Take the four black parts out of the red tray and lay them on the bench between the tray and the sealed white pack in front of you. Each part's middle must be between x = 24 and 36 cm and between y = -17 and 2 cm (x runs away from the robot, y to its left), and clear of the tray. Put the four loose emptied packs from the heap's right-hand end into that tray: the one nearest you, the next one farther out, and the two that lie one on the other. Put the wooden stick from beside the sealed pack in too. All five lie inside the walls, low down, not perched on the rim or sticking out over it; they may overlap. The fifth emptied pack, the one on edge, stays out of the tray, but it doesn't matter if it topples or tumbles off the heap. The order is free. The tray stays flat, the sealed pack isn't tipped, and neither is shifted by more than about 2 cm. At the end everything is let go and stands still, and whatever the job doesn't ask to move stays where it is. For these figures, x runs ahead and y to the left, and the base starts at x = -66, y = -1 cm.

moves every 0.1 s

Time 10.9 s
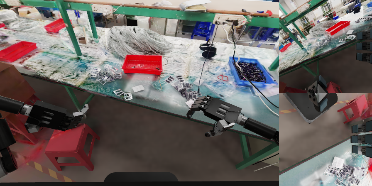C546 R584658340506600496517495402102e631639238 L395642355470535589595505531114e371637288 E500547

R500503500e501505501 L500503500e500504501
R500503500e501506501 L500503500e499505502
R500503500e500504501 L500503500e500504501
R500503500e500503501 L500503500e500503500
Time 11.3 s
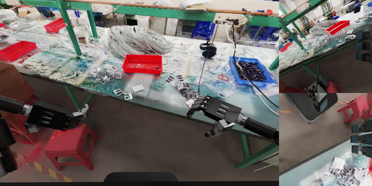C546 R585658343506600496517495402102e633638241 L397642356469535588595505531114e373637289 E500547

R500503500e501504501 L500503500e499504501
R500503500e501505501 L500503500e499504501
R500503500e501506501 L500503500e499505502
R500503500e501505501 L500503500e500504501
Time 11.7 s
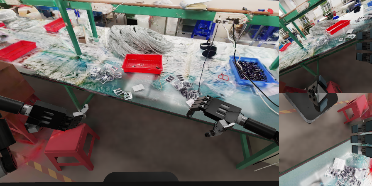C546 R585658342505600495517495402102e633638241 L397642356469535588595505532114e373637289 E500547

Re501503501 Le500502501
Re501503501 Le499502501
Re501503501 Le499502501
Re501503501 Le499502501
Re501502501 Le499502501
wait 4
B505500501
B510499503
B515499505
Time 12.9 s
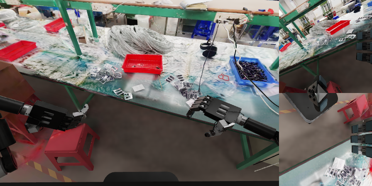C546 R585658343505600496518495402102e633638241 L397642357469535588595505532114e373637290 E500547

B518499506
B519499507
B519499507
B519499508
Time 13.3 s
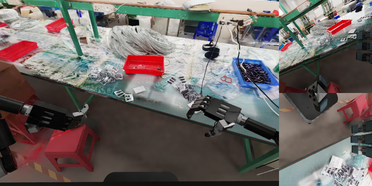C546 R586657341505600495517495402102e634637239 L398641355469535588595505531114e373636288 E500547

B519498508
B519498507
B519498507
B520498508
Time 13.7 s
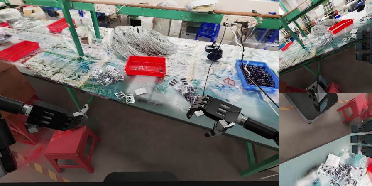C546 R582658344505600495517495402102e629639242 L393643358469535589595505531114e369637291 E500547

B520499508
B520499508
B519499508
B519499507
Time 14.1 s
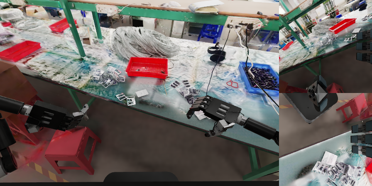C546 R582659340505600495517495402102e630639238 L393643354469535589595505531114e369638287 E500547

B519499507
B519499507
B519499508
B519499508
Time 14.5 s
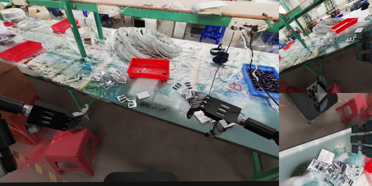C546 R581657342505600495517495402102e629638240 L393641357469535589595505531114e368636290 E500547

B519499507
B519499508
B520499508
B520499507
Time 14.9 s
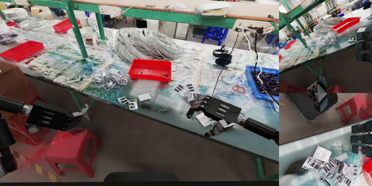C546 R581659342505600495517495402102e629639240 L393643357469535589595505531114e368638290 E500547

B520499507
B519499508
B519499508
B519499508
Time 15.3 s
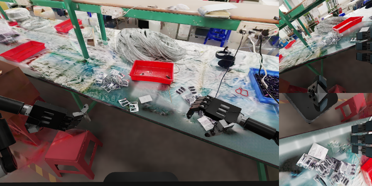C546 R584660345505600495517495402102e632640243 L396644360469535589595505531114e371639294 E500547

B519499508
B519499507
B519500507
B519500507
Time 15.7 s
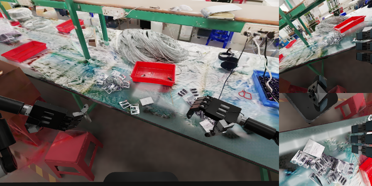C546 R582655341505600495517495402102e630635239 L393639355469535588595505531114e369634288 E500547

B519500508
B520500508
B520500508
B520500508
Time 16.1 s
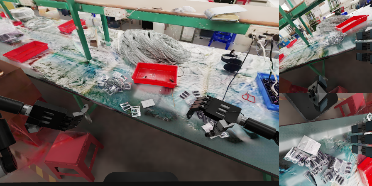C546 R580658345505600495517495402102e628638243 L391642359469535588595505531114e367637292 E500547

B520500507
B519500507
B519499507
B519499508
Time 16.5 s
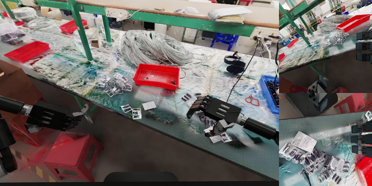C546 R582658342505600495517495402102e629638240 L393642356469535588595505531114e369637289 E500547

B519499508
B519500508
B519500508
B519500507
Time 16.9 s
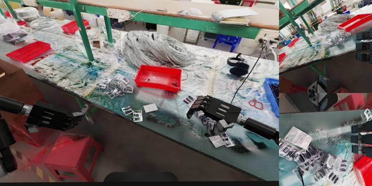C545 R584657345505600496518495402102e633637243 L395641357468535588595505532114e372636290 E500547

B520500507
B520500507
B520500508
B520500508
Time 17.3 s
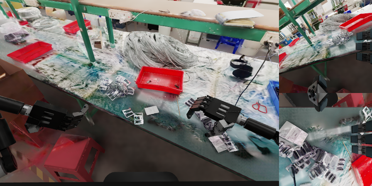C546 R583658341505600495517495402102e630639239 L394643356470535589595505531114e370638290 E500547

B519500508
B519500508
B519500508
B519499507
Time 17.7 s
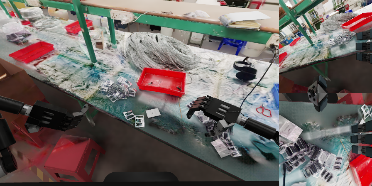C546 R586657343505600495517495402102e634637241 L397641357469535589595505531114e373636290 E500547

B519499507
B519499507
B519500508
B520500508
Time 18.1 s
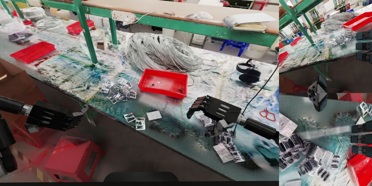C546 R582659342505600495516495401102e629639240 L394643358470535589595505530114e369638291 E500547

B520500508
B520500508
B520500507
B519500507
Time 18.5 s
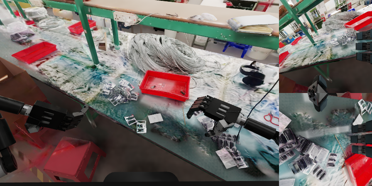C546 R580660343505600495517495402102e627640240 L391644358469535589595505531114e367639291 E500547

B519500507
B519499507
B519499508
B519499508
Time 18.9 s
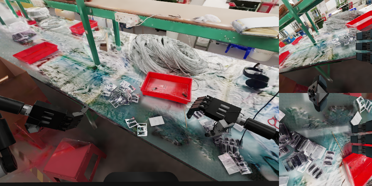C546 R584659343505600496517495402102e632639241 L395643357469535588595505531114e371638290 E500547

B520500508
B520500508
B520500508
B519500507
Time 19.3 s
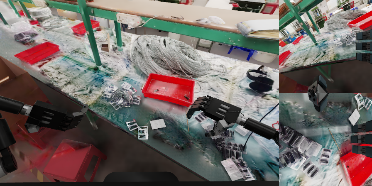C546 R582661344505600496518495402102e630641242 L393645357469535588595505532114e369640291 E500547

B519500507
B519500508
B519500508
B520499508
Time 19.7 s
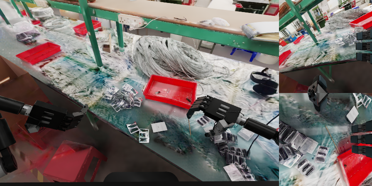C546 R583660341505600495517495402102e631640239 L394644355469535589595505531114e370639288 E500547

B520499508
B520499507
B519500507
B519500507
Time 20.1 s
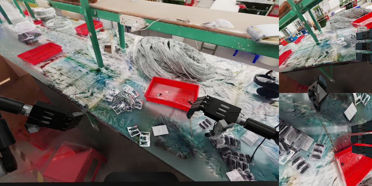C546 R586661348505600496517495402102e634641246 L397645361469535588595505531114e373640294 E500547

B519500508
B519500508
B520500508
B520499508
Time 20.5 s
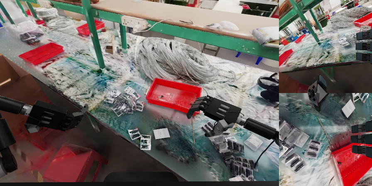C545 R581657344505600495517495402102e628637242 L392641359469535589595505531114e368636293 E500547

B520499507
B519499507
B519500507
B519500508
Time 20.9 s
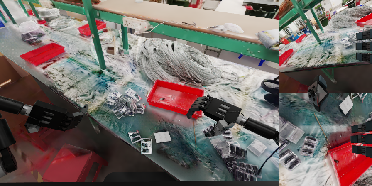C546 R583658341505600496517495402102e631638240 L394642355469535588595505531114e370637288 E500547

B519500508
B520500508
B520500508
B520499508
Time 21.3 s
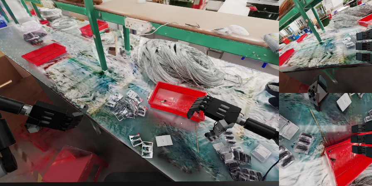C547 R584661340505600495517495402102e632641238 L395645355469535589595505531114e371640288 E500547

B519499508
B519499507
B519500507
B519500507
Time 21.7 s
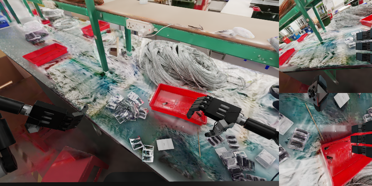C546 R581655343505600495517495402102e628635240 L392639357469535589595505531114e368634291 E500547

B520500507
B520500508
B520499508
B519499508
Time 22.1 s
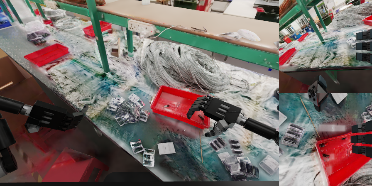C546 R587660345505600495517495402102e634640243 L398644360469535589595505531114e374639293 E500547

B519499508
B519500508
B519500507
B520500507
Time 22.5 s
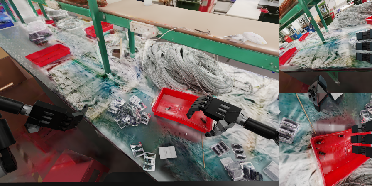C546 R578662340505600495517495402102e625642238 L389646355469535589595505531114e365641288 E500547

B520500508
B520499508
B520499508
B519499508
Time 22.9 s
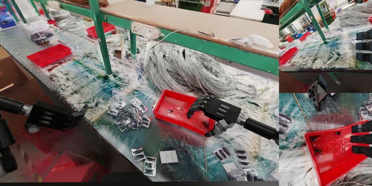C546 R582659341505600495515495401102e628639238 L393643359471535589595505529114e368638292 E500547

B519500507
B519500507
B519500507
B519499508
